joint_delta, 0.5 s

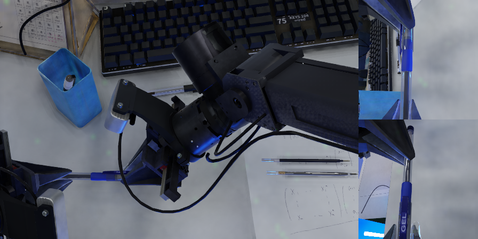R joints 38 119 87 -28 -46 -27, 290 99 97, -22 77 -60, 93 -3 -38, 14. L joints -3 68 20 10 38 92, 287 188 97, 58 -66 -47, -62 2 -79, 9. Camera -5 0 715, 52 5 -85, 1 -100 -6

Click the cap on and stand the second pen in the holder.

R500500499499500500486 L597382512314573583517
